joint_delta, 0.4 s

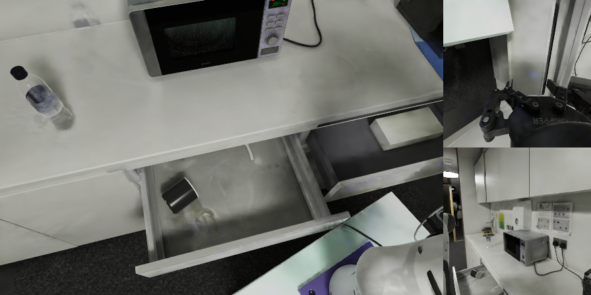R joints -43 14 -50 -151 89 124 -63, 101 -418 332, 69 -21 -69, 66 -21 72, 88. Camera 170 305 1118, 40 -23 -89, -50 -86 -1

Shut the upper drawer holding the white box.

R448642558541594409417500
